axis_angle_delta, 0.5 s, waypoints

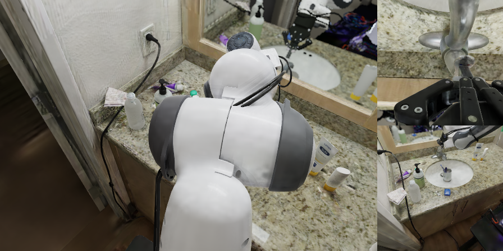R 770 163 140, 55 -9 -83, 14 99 -1, 0. Camera 3 -1 813, 55 33 -76, 51 -86 -1

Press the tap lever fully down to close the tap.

position: -1.8 0.2 -1.3; rotation: 0.34 -0.72 -0.60 1.1; gripper: 0.0
